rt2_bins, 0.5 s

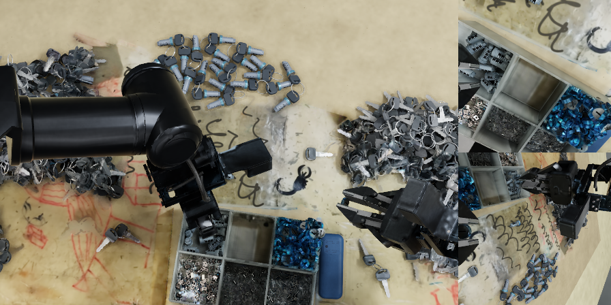R 328 -169 169, 34 74 -58, 91 -42 0, 17. L 292 61 82, -31 -15 -94, -85 -40 34, 16. Camera 154 14 1073, 26 1 -96, 5 -100 0

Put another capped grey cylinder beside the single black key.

0 128 128 128 128 128 128 255 124 123 113 128 133 125 218
